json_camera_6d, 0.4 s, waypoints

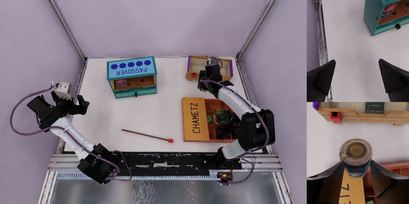R 301 -104 975, 12 -32 94, 99 10 -9, 54. L -369 -3 829, 20 -56 80, 98 17 -13, 90. Camera 954, -2 -49 -87
{"right": {"position": [0.301, -0.104, 0.975], "rotation": [0.062, -0.943, -0.326, 0.991, 0.097, -0.090], "gripper": 0.054}, "left": {"position": [-0.369, -0.003, 0.829], "rotation": [0.061, -0.809, -0.585, 0.978, 0.165, -0.127], "gripper": 0.090}}

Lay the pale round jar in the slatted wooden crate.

{"right": {"position": [0.341, -0.165, 0.969], "rotation": [0.067, -0.931, -0.360, 0.994, 0.095, -0.060], "gripper": 0.013}, "left": {"position": [-0.369, -0.003, 0.829], "rotation": [0.062, -0.809, -0.585, 0.978, 0.166, -0.126], "gripper": 0.090}}
